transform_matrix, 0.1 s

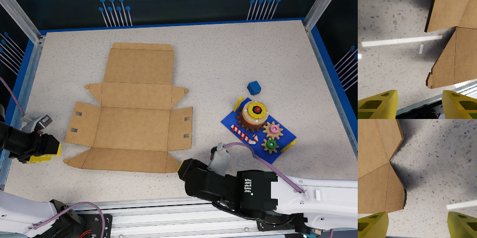R 121 -32 63, 43 42 -80, -37 -73 -58, 55. L 196 375 71, -14 -45 -88, 11 -89 43, 41. Camera -1 6 696, 42 -1 -91, -5 -100 -1
right matrix: 0.822 -0.369 0.433 0.121 -0.545 -0.728 0.415 -0.032 0.162 -0.578 -0.800 0.063; gripper: 0.055
left matrix: 0.984 0.111 -0.137 0.196 0.039 -0.894 -0.446 0.375 -0.172 0.434 -0.885 0.071; gripper: 0.041

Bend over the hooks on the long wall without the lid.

right matrix: 0.791 -0.375 0.483 0.130 -0.589 -0.683 0.433 -0.022 0.167 -0.627 -0.761 0.066; gripper: 0.056
left matrix: 0.980 0.123 -0.159 0.191 0.028 -0.868 -0.496 0.365 -0.199 0.481 -0.854 0.071; gripper: 0.040
